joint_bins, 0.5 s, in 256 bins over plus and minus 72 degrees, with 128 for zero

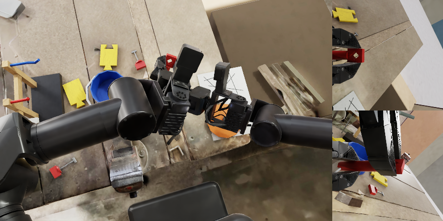R joints -52 -59 88 -114 -101 -14 -1, 485 -32 92, 62 74 -26, 42 -60 -68, 21. L joints -87 21 -91 -106 113 32 72, 520 -78 160, 74 -18 -65, -45 -85 -28, 31. Camera 206 16 890, 24 -6 -97, -26 -97 0

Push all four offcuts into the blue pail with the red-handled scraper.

128 128 128 128 128 128 128 0 128 128 128 128 128 128 127 123
